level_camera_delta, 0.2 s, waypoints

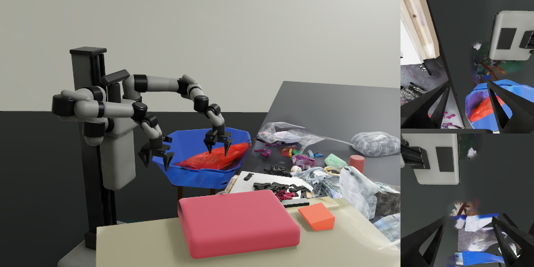R -179 734 1615, 0 100 1, 92 1 -40, 89. L 80 732 1760, 0 100 0, -92 0 38, 71. Base. Camera 841, 0 34 94, 100 0 0

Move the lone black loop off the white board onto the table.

R500500500500500500499 L500500500500500500499 B510499497
